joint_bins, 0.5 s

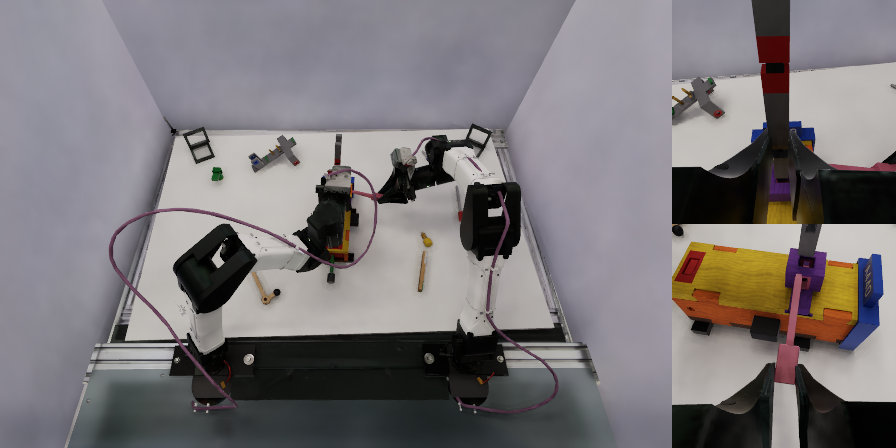R joints 5 126 100 -65 -72 -93, 406 -121 121, -8 95 -30, 99 10 4, 17. L joints -51 107 57 55 -46 5, 405 2 198, 99 -8 6, -8 -100 -3, 14. Camera -184 -1 961, 51 1 -86, 0 -100 -1

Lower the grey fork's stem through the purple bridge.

128 128 128 128 128 129 0 127 128 129 126 126 127 0
